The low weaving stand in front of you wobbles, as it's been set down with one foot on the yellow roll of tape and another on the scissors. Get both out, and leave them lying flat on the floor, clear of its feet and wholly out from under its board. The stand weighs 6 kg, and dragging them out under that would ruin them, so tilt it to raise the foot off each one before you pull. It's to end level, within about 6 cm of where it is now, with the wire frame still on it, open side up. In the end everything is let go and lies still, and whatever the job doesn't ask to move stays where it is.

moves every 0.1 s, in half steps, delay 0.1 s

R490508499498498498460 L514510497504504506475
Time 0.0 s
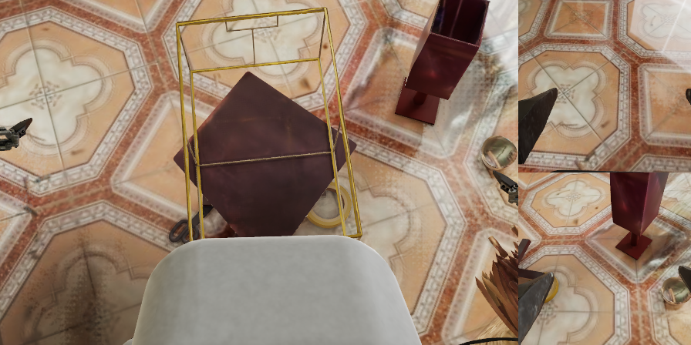C569 R611748355465560572592505540102e621702212 L390745380528562574594499465101e384712236

R478518500498496498460 L530520494509508511475
R450538500494490494460 L571548485517516521481
R432552501493486491472e527478520 L600566479524520532494e526516450
R416560500491484491485e532474528 L624578471526526534500e528516446
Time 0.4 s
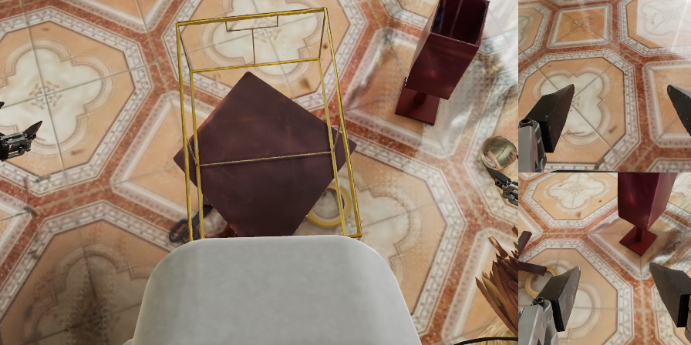C569 R603754356464563569590503544053e622701214 L401753378525556579589519458077e388714231

R414566496491484491493 L628578469528528534500
R414568496491482491500 L627578467530528534500
R418566498491482491500e523494548 L627578465532528532500
R422566501493484491500e522494554 L625578459532528530500
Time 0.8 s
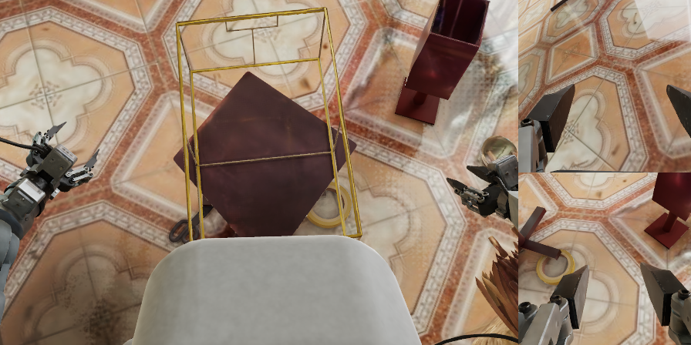C569 R589766355462569561585500553046e626700220 L422766374526546585573548451076e393718223

R424570497493484491500 L621580454532526528500
R426574495491482491500 L622576450534526526500
R428572497490482493500 L622574448534526524500
R432572497492484493500 L624568449535526522500
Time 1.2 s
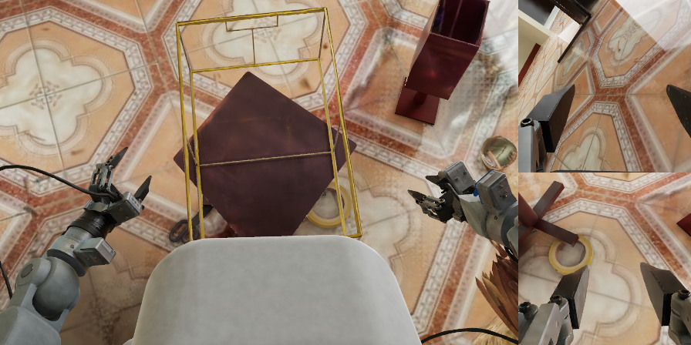C569 R572782355459575552577498564046e628703231 L449781364536527589547578458076e402724220

R430574495492484495500 L624562453535526520500
R430574493494484496500e487532549 L627552457535524518500
R434574495494484496500e484532551 L629546459535522518500
R436578494492484493500 L637532465533520514500
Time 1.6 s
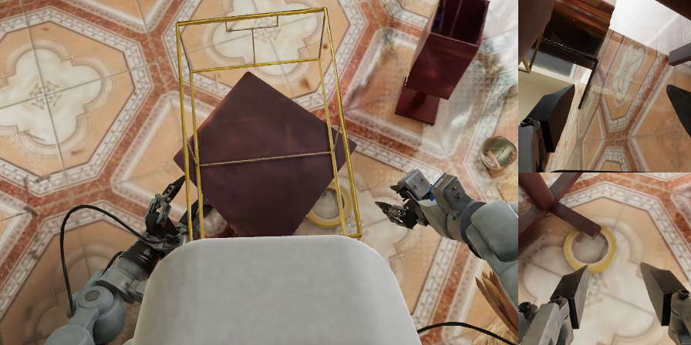C569 R559796354457579544569498572046e624710241 L475791355550508586527593475076e412731223

R436576496492484495500 L636526473531518514500
R440574496494484498500 L637512484529514512500
R444574496494484498500 L639502490527512512500
R450572497494484498500 L638488500523508510500
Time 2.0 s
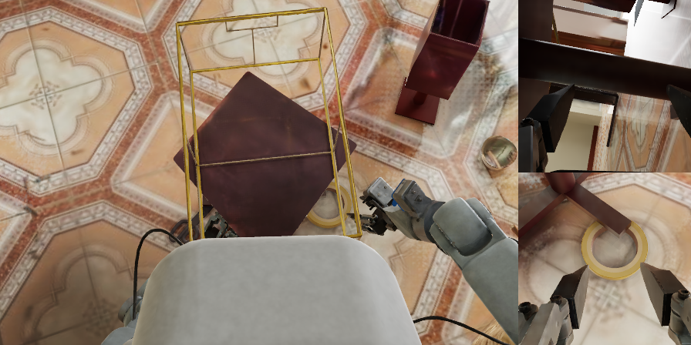C569 R548809353455581536561499579046e619717249 L500793351558497582517598492076e423737230

R454566499494484498500 L634478509522504508500
R468556500496488498500 L611472514520502505500
R474546502496490498500 L589474514514502503500e533512546
R486532501496492498500 L553484514508500503500e511506539
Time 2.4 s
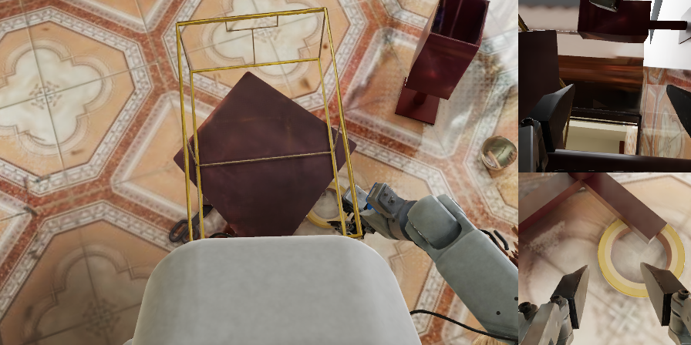C569 R539822352453583528552501585046e613723256 L526789353560487579512599507076e435742238

R492518503 L537488509506500502500
R500510502 L518496503
R498504498 L508500501
hold
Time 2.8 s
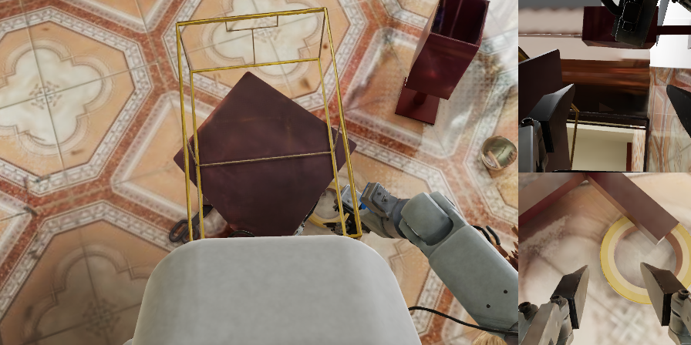C569 R538824353452584527551501586046e611724259 L531787353560486578511599509076e436743241

hold
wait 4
L502482498
L504466496
L502460498
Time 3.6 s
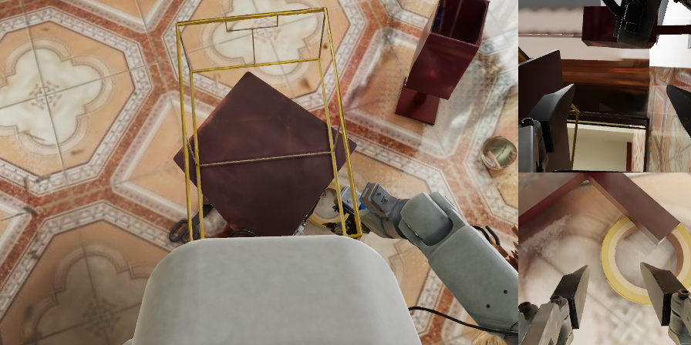C569 R538824353452584527551501586046e611724259 L531784354560486579511599509076e435743241

L500466502e472494506
L497472512e473496520
L503466520
L502462534506500496500
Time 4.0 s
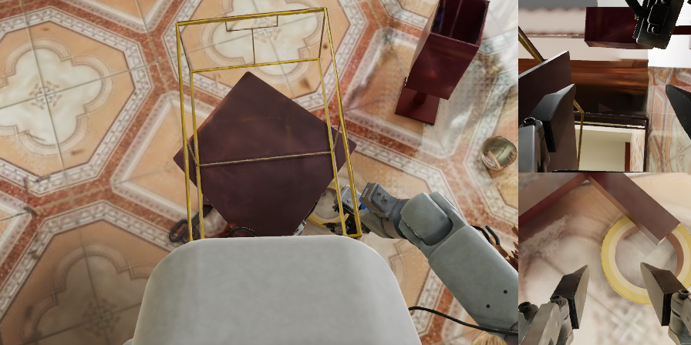C569 R538824353452584527551501586046e611724259 L531782354561488579509599507074e431742241

L501460540506500496500
L501462542504500496500
L501462540e491498537
L502464534504500496500e489498537
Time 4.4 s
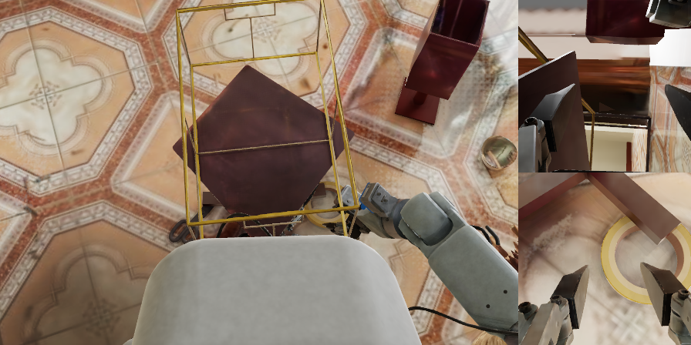C569 R538824353452584527551501586046e611724259 L530780360560488579509599508074e431742245

L504466528506502496500
L504470522506500496500
L505472516
L505474510
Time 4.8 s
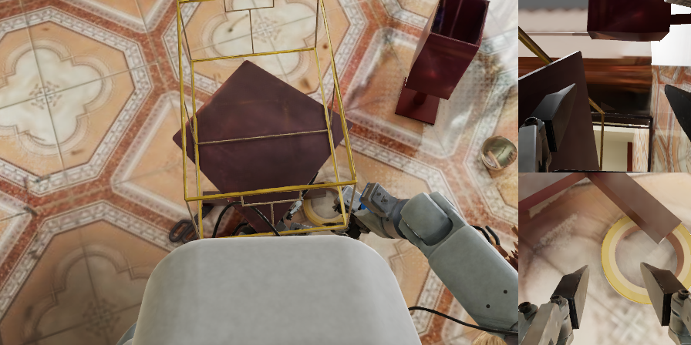C569 R538824353452584527551501586046e611724259 L530779365560488579509599508073e430741250

L506476506e493498512
L506476504e493498512
L504476504
L504478502
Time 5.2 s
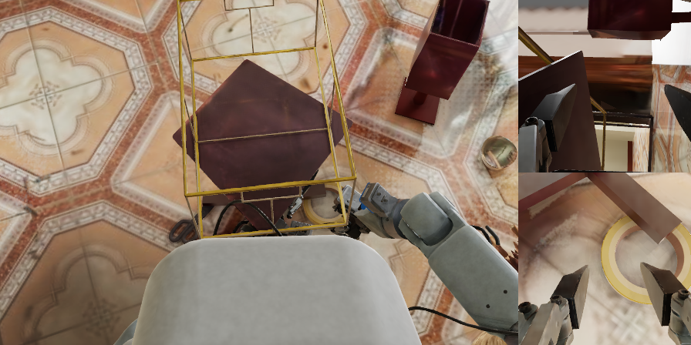C569 R538824353452584527551501586046e611724259 L530778365560488579509599509073e429741251

L504480502
L504480502
L504482502
L504484502
L504486502502500498505
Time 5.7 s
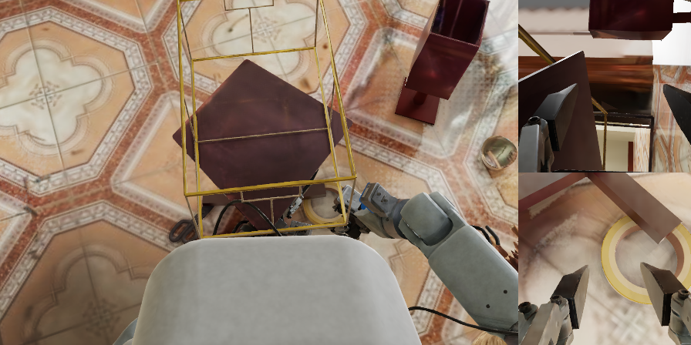C569 R538824353452584527551501586046e611724259 L530778365560487579510599509071e429741251

L504486502502500498505
L504488502502502498505
L504488502502502498505
L504488502502500498505
L504488502502500498505
L504488502502500498505
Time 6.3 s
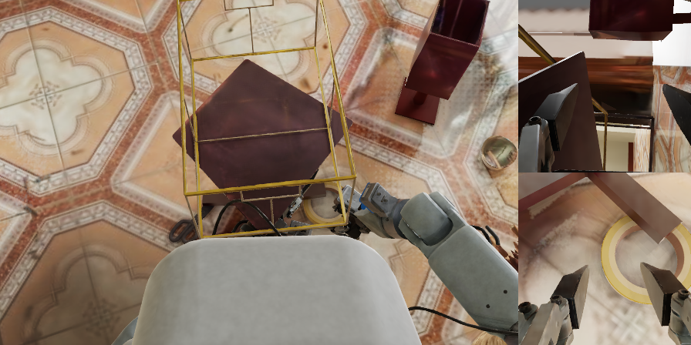C569 R538824353452584527551501586046e611724259 L530778365560487579510599509071e429741251

L504488502500500498505
L504488502500500498505
L504488502502500498505
L504488502502500498505
L504488502502500498505
R498504500 L504488502502500498505
R496506500 L504488502502500498505
R488514501 L504488502502500498505
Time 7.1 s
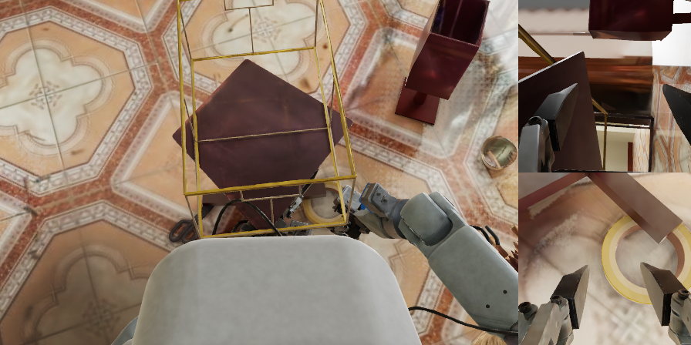C569 R538825353452584527551501586046e610724259 L530778365561487579509599509071e429741251

R484520505500498502500 L504488502502500498505
R482526505 L504488502502500498505
R485530507 L504488502502500498505e491496513
R485532507 L504488502502500498505e491496515
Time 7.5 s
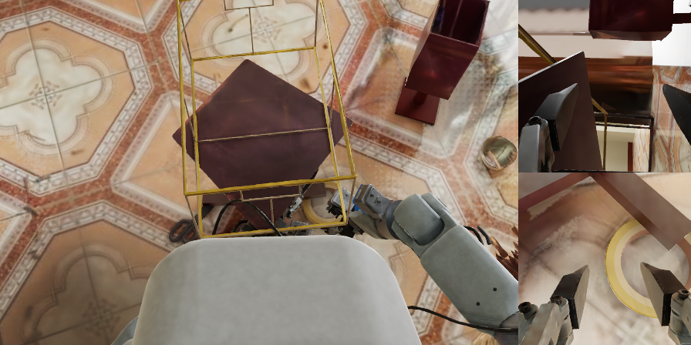C569 R534829353451583526550502587046e607726261 L530778365560487579510599508071e428741252

R487530507 L504488502502500498505
R494526506 L502480502502500498505
R494524506 L500472504502500498505
R494520506 L493468508502500498505
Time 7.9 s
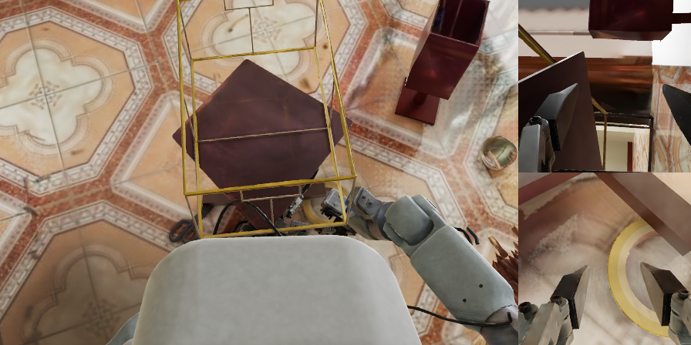C569 R532834355451583526550502587046e603729263 L530778365561488579509599508069e427740253

R496516506 L487464511502500496506
R498512504 L485462515504500496507
R500508502 L485462517504498496507e481492511
L489464515504498496507e485494511
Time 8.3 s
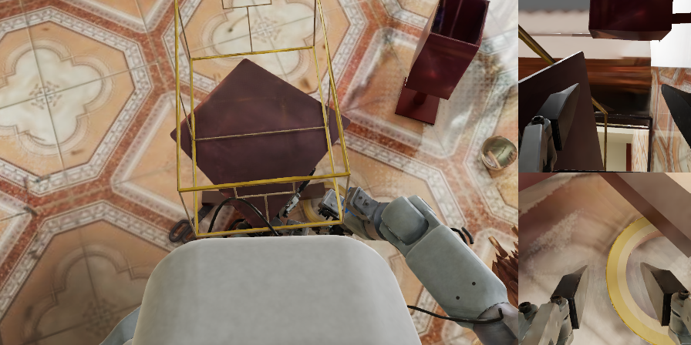C569 R531837355451583526550502587046e601730264 L528776365561489578510599507068e424740253

L495468512504498498507
L501472508504500498507
L503472508504500496507
L503472508504500496507
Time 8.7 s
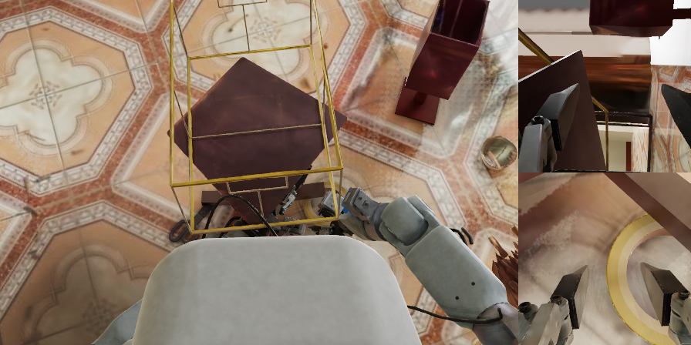C569 R531837355452583526550502587046e601730264 L526776366561489579509599507068e423739254

L503472508504500496507
L503472508504500496507
L503472508504500496507
L503472508504500496507
L503472508504500496507
L503472508504500496507
L503472508504500496507
L503472508504500496507
R500500500500500500463 L503472508504498496507
R500500500500500500463 L503472508504498496507
R500500500500500500473 L503472508504500496507
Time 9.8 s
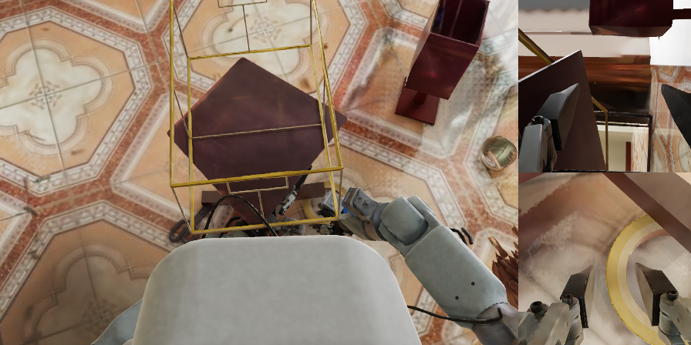C569 R531837355451583526550502587028e601730264 L526776366561489579508599507068e423739254

R500500500500500500490 L503472508504500494507
R500500500500500500490 L503472508504500494507
R500500500500500500490 L503472508506500496507
R506498496500506500490 L503472510506498496507
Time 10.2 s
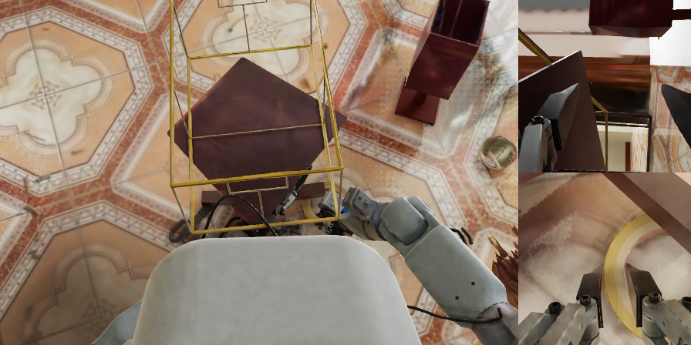C569 R531837355451583526550502587019e601730263 L527776366561489579509599507068e423739254

R515496493500510500490 L503472510506498496507
R531496482500522500490 L503472508504500494507
R550494479500534500490 L503472508504500494507
R561496466500544500490 L506474506504500496507
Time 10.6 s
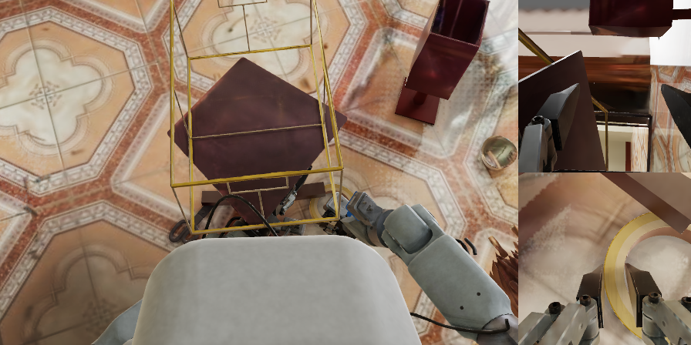C569 R535837354455584532560501580019e602730258 L527776366561489579509599507068e423739254

R565494464500548502490 L508476507506498496507
R563494464500546502490 L520486497506498496507
R558494470500544500490 L531494490504500496507
R544496475500536502490 L539502483504500496507
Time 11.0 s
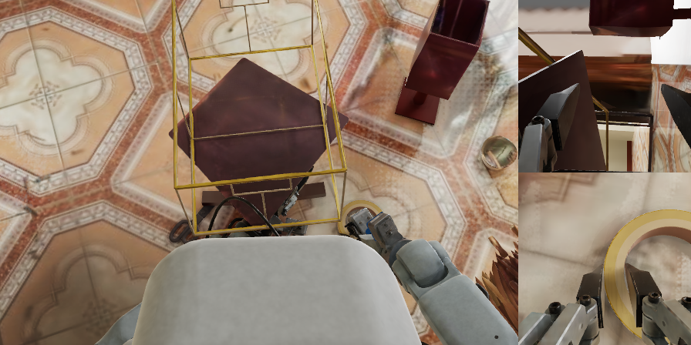C569 R549837348468584545583501556019e603730241 L528777365561489579508599508068e424740254

R534500478500528502490 L539502483504500496507
R527502488500520500490 L533500486504500494507e521506512
R515502493500512500490 L529496490504500494507e517504515
R506500496 L518498497504500496507
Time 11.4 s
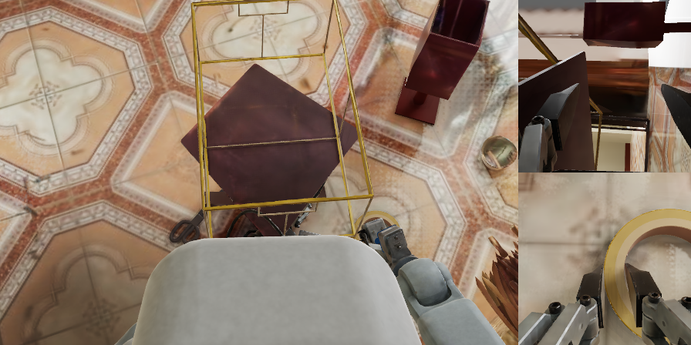C569 R554837344476584550591502541019e600730232 L534781361561489579509599507068e429741254

R504500498 L512500503504498496507
L504500502504498498507
Re512494505 L502506494502500500507
Re514494507 L503514486500500500507
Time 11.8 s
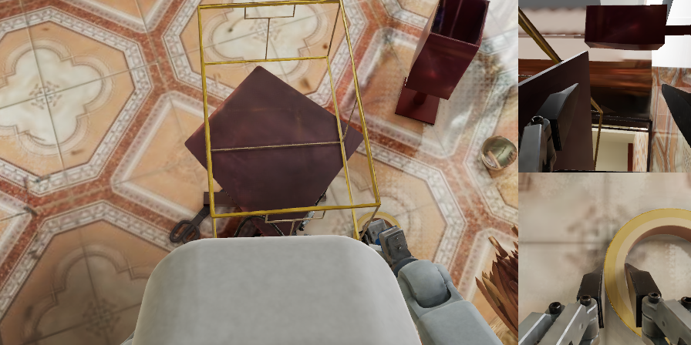C569 R555837344477584550592502539019e599730231 L536782360560486579510599509069e431741255

L504524478500500500506
L504528476498500500506e502500504
L502532478498500502506e498498506
L501536484498502504505
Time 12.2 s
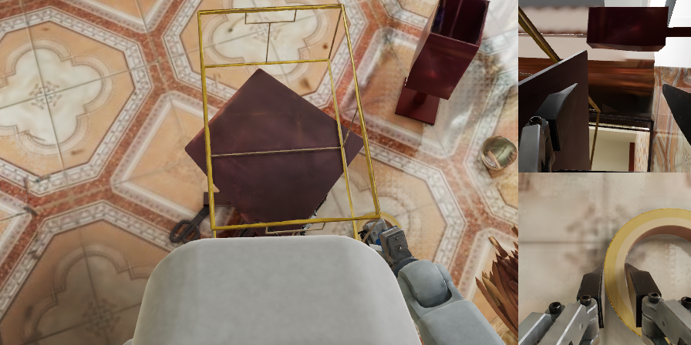C569 R555837344477584550592502539019e600730232 L536783357560484579512599511071e432742255

L499542490
L498542494496500504500
L496540496494500506500
L492538495494500506500
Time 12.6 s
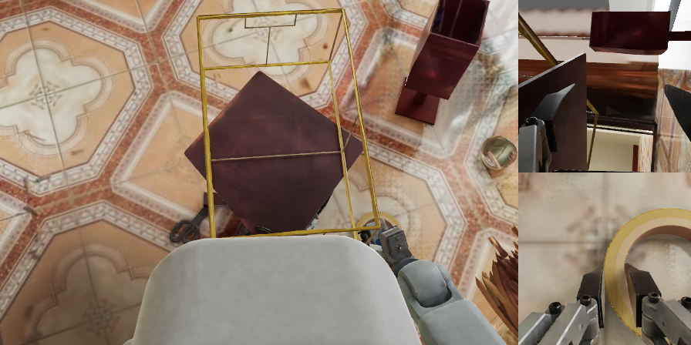C569 R555837344477584550592502539019e601730232 L537784356560481578514598513073e433742256

L492538495493498508500
L490538495493498508500
L490538493492500505500
L490536493494500506500
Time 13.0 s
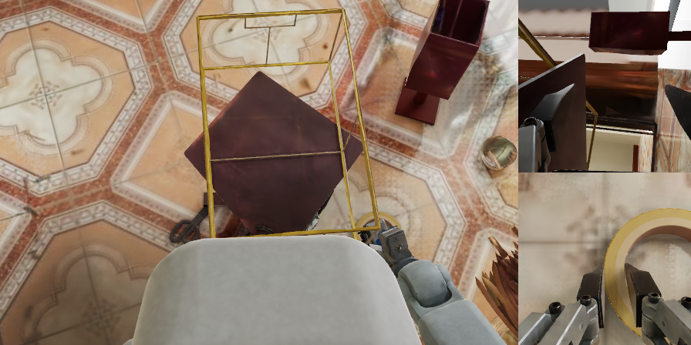C569 R555837344477584550592502539019e601730232 L538784356560482578514598512075e433742256

L490532495496498506500
L492522497
L496512498
L498504498
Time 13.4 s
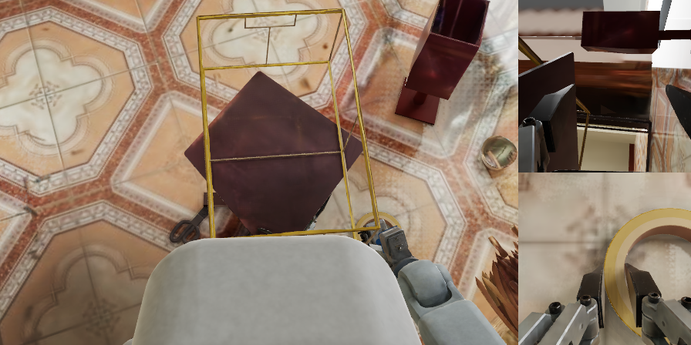C569 R555837344477584550592502539019e601730232 L537787356560485578511599511075e433742256

hold
hold
hold
hold
R500498500500500500540 L498502500
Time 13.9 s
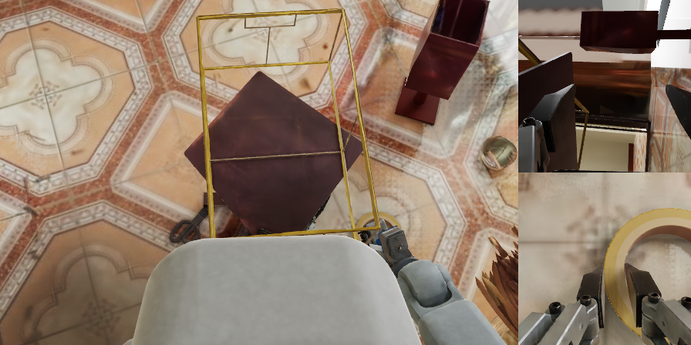C569 R555837344477584550592502539019e601730232 L537788356560485578511599510075e433742256

R500498500502500500540 L498502500498500500500
R500488498504498500540 L488510497492502497500
R500480496504498500531 L478518494486502497500
R490458499516488499519 L449536488470502496500
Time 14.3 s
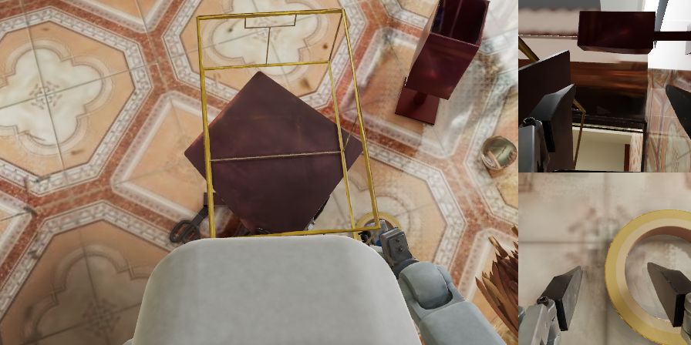C569 R555836344477583551592501540062e602729231 L535789355561487578512599507075e431741255

R480442503530480496509 L427544481457502491500
R464446499536472495500 L417538478457500491500
R450454498540468495500 L425528479461500491500e426472475
R446460502541468493500 L433520483463498489500e437472480
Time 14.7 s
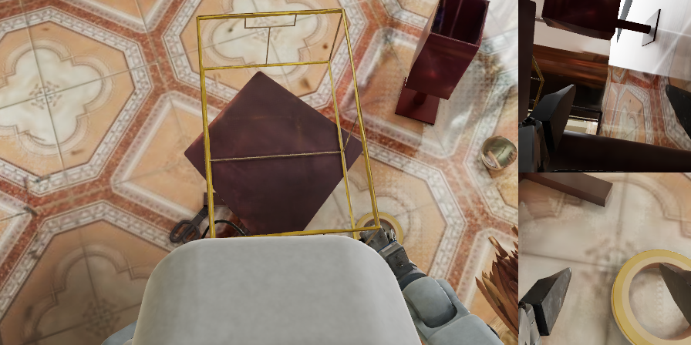C569 R550825345470571564584488552076e606725227 L520799352561508579516596478075e418738249

R446468500539470491500 L435522485465496491500
R442470502539468489500 L439520486465492491500
R440470504541468487500 L437520490465490491500
R435470505541470487500 L434520491465490491500
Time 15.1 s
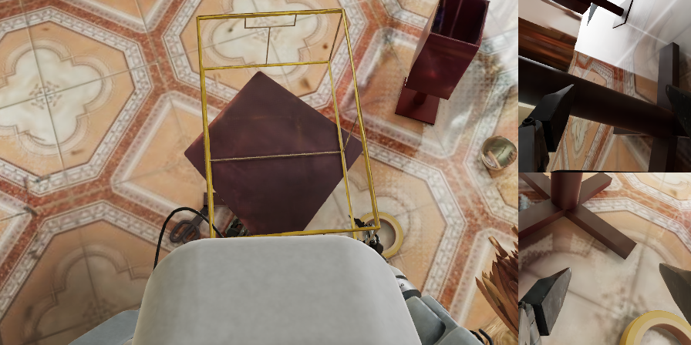C569 R537817346457550575566461564076e607724228 L505805348557528577524584451075e406731244

R429470505539472485500 L432520493465488491500
R421468507539474483500 L430520497465484491500
R419464508541474483500 L430520497463482491500
R415462508541476483500 L424520499460480493500
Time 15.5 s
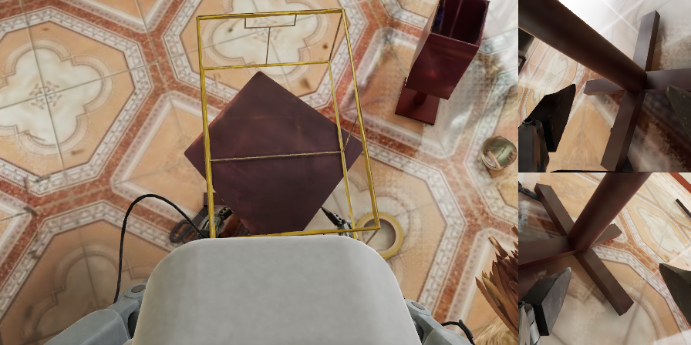C569 R523810347447533578547435559076e604728233 L490810347552546572535565433075e399727240

R417464510541478483500 L420520498460478493500
R411462512543480481500 L422516499460476493500
R411462514545482481500 L420518498458476493500
R411460516545484481500 L422516499458476493500
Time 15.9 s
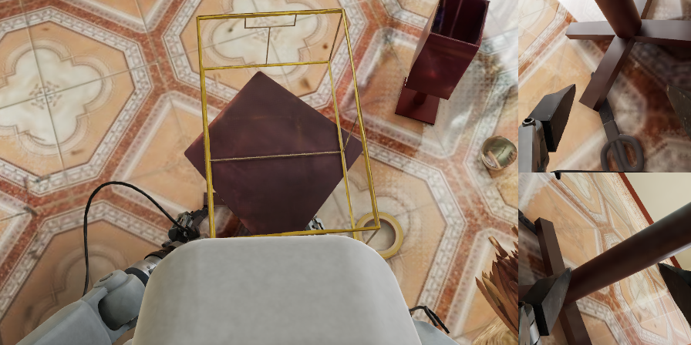C569 R505802349439515577529413540076e597733239 L474815346543565563550541424075e394722239

R413464518545486481500 L420518500458474495500
R412462522547488483500 L432518501458474495500
R412464522547490483500 L437518506460476493500
R426470521537494487500e445520538 L455520509466480494500
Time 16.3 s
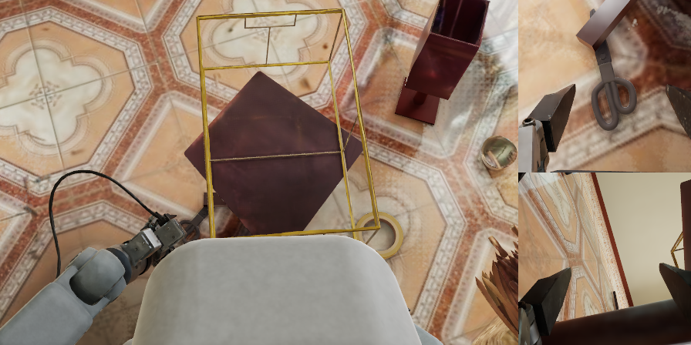C569 R490795353433499575515402513076e589737247 L462819345537579549563517425075e391720240

R440476520529498488500 L463524509472482498500
R463484515521500493500 L485518509482488497500
R475488510512500495500 L495510508488492497500
R488500503 L496506504494496500500
